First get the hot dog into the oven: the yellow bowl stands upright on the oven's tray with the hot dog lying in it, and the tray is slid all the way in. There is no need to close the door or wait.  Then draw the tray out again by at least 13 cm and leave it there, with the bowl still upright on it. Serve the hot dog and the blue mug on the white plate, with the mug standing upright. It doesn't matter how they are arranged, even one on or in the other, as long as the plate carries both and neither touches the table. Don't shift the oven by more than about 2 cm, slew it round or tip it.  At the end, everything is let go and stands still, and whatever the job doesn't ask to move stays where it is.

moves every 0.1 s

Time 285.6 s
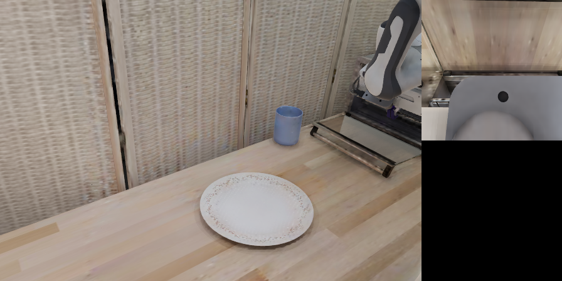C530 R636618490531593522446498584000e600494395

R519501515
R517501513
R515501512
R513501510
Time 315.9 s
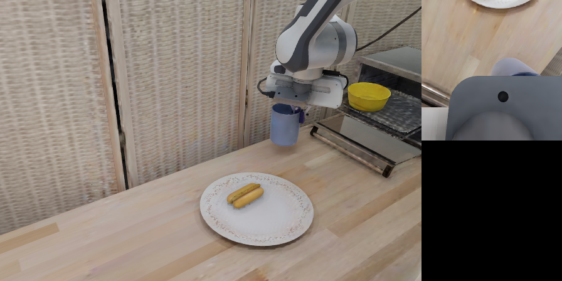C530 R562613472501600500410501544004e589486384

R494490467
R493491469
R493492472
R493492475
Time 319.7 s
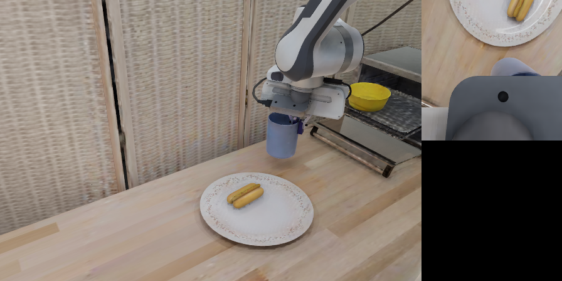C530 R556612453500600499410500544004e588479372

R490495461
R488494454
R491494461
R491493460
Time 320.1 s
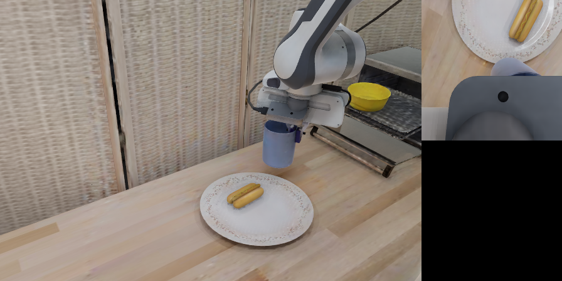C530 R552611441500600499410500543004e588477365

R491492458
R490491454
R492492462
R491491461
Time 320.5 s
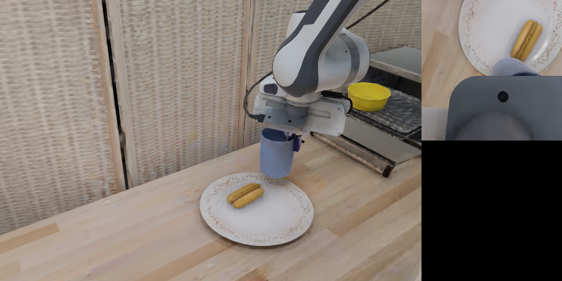C530 R549611430500600499410500543004e588475357

R491491459
R489491455
R491491463
R491492462
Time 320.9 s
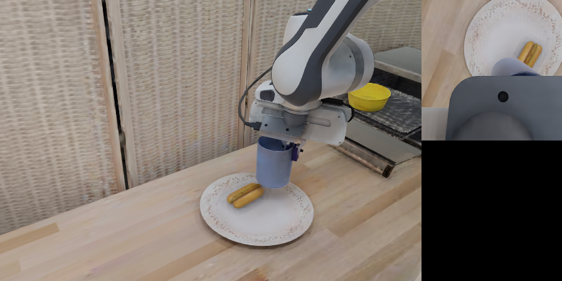C530 R546609418500600498410501543004e588473348

R491493460
R489494456
R492494466
R494505474
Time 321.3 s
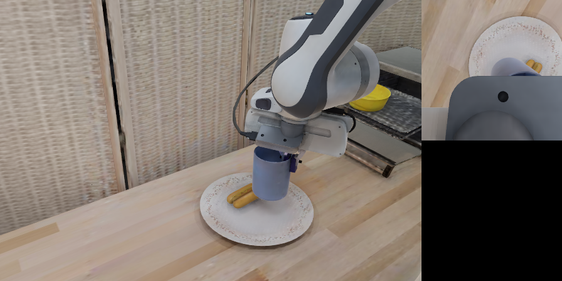C530 R543609407500600499410501543004e589473341

R496515480
R497516487
R497521491
R496523496
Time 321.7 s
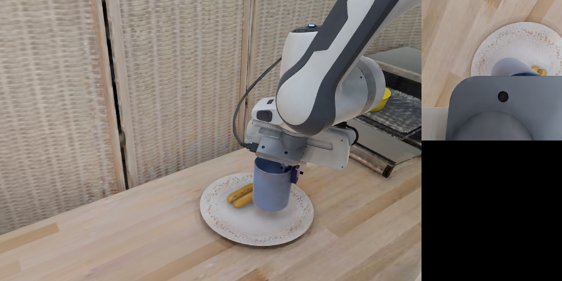C530 R543613403500600500410500544004e588473342

R496520499
R496520500
R497518502
R497517503
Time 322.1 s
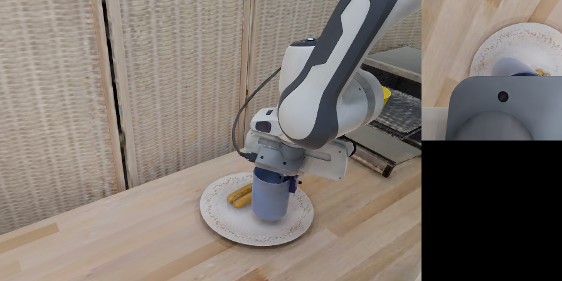C530 R542619402500600500410500544004e586473348

R497515503
R497512503
R496511503
R496510504
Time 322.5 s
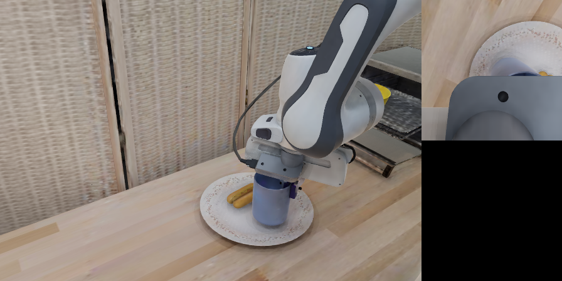C530 R543622401500600500410500544004e584474353

R495510504
R495509504
R495507504
R495505505
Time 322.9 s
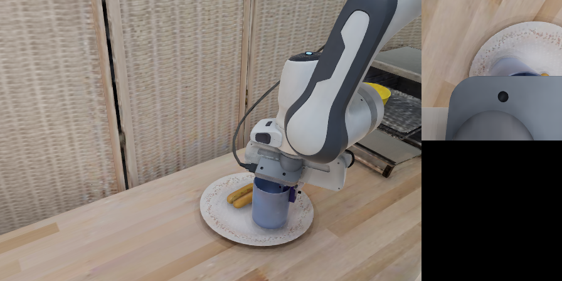C530 R543624401500600500410500544004e583475356

R496503506
R496502506
R496502506
R497502506
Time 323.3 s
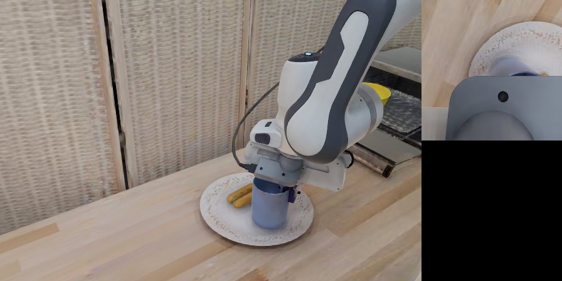C530 R543624401500600500410500544004e583475356

R497502505
R497502505
R497501505
R497501505
R497501505
R497501505
R497501505
R497502505
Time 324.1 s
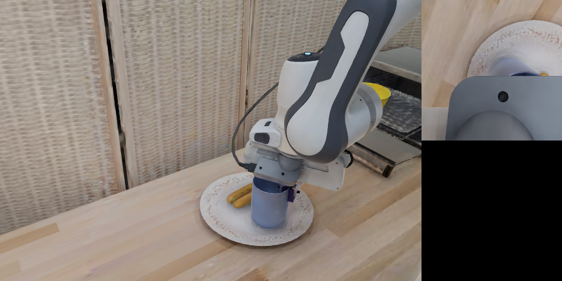C530 R542624402500600500410500545004e583475357

R498502503
R498502502
hold
hold
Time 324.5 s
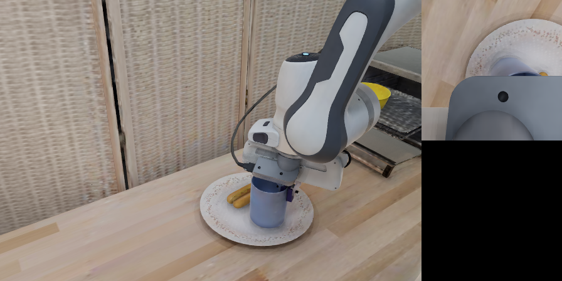C530 R542625402500600500411500545004e583475358

hold
hold
hold
R501500500499500500538
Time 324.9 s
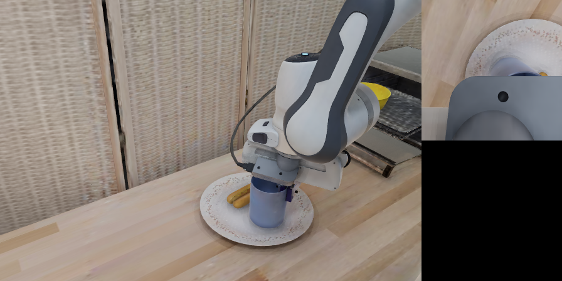C530 R542625403500600500411500545009e583476358

R501500500499500500538
R501500500499500500526
R501500499499500500506
hold
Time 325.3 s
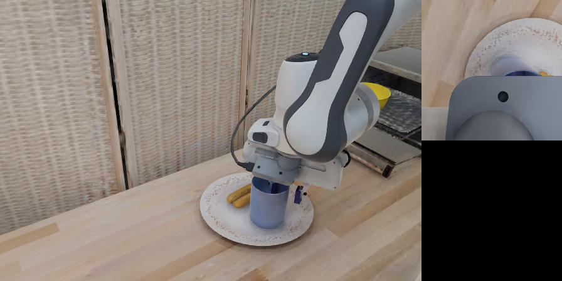C530 R542625403500600500411500545040e583475358

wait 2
R500489499
R500478498
R500464498
R500452498
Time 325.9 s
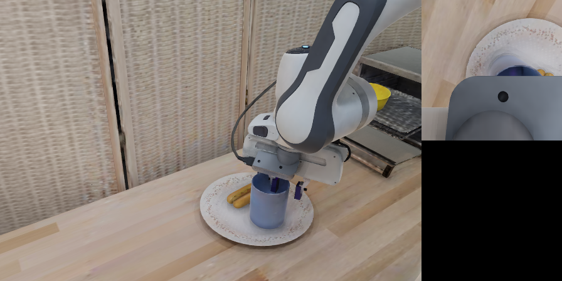C530 R542621403500600498412501547040e584474353

R500445497502498499500
R501443495502498500500
R502451494
R503461494
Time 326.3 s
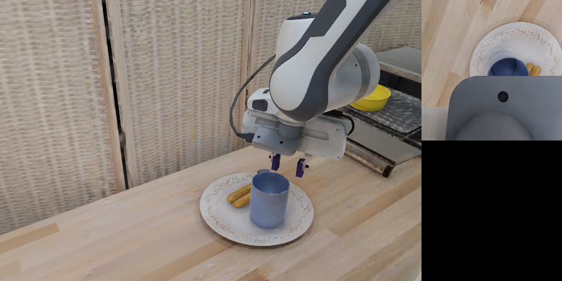C530 R541607404501600500411501547040e590473336

R503475494
R503486494
R503494494
R503497494
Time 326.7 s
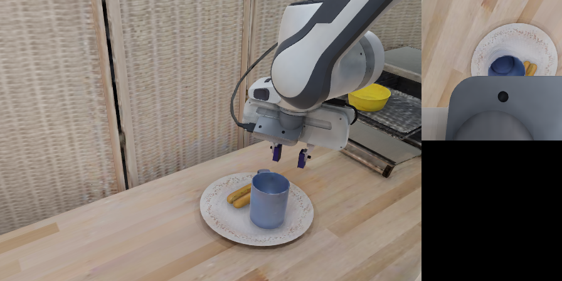C530 R541602404500600500411500546040e593473331

R503498494
R503498495
R502498495
R502498495
R502498495
R502498495
R502498496
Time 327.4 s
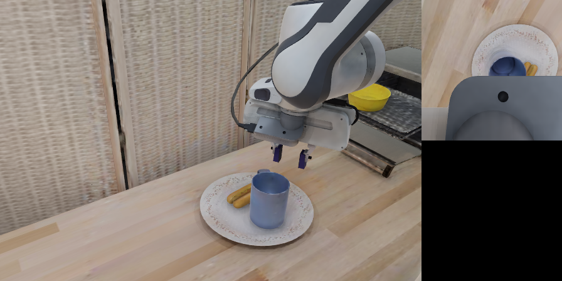C530 R541602403500600500411500546040e593473330

R502498497
R502498498
R501499498
hold
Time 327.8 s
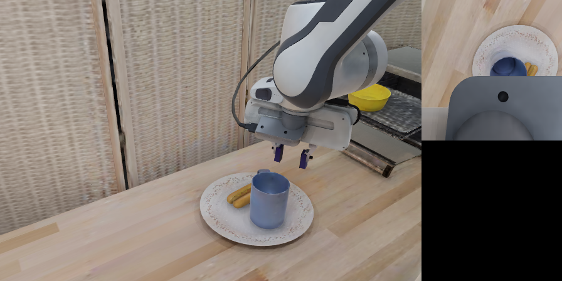C530 R542602403500600500411500546040e594473329

hold
hold
hold
hold
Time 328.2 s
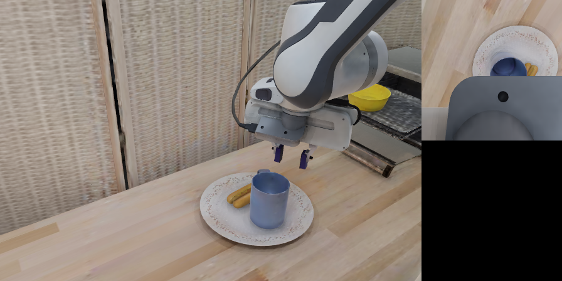C530 R542602403500600500411500545040e594473329

hold
hold
hold
hold
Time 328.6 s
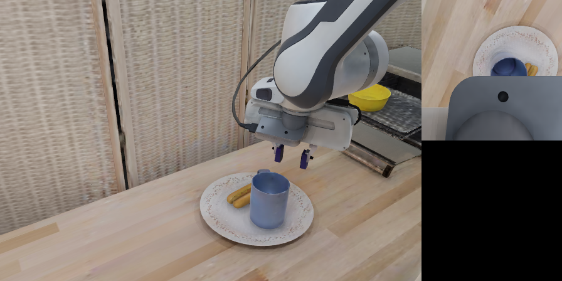C530 R542602402500600500411500545040e594473329

hold
hold
hold
hold
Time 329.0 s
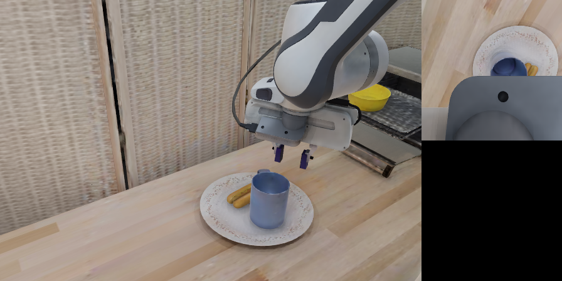C530 R542602402500600500411500545040e594473329

done
